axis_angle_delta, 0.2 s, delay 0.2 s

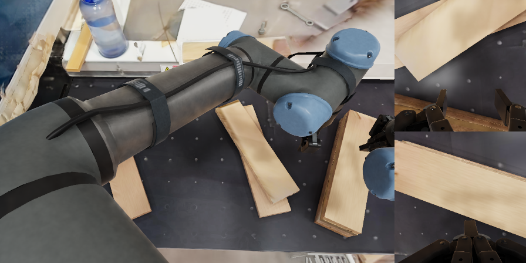R 369 -411 160, 22 5 -97, -97 11 -21, 0. L 394 -255 154, -1 -6 -100, 99 -11 -1, 57. Camera 73 1 752, 49 3 -87, 4 -100 -2

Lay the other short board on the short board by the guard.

right position: 5.2 10.9 1.1; rotation: 0.01 0.00 1.00 20.9; gripper: 0.0
left position: -0.1 11.3 1.2; rotation: 0.01 -0.01 1.00 20.7; gripper: 5.8
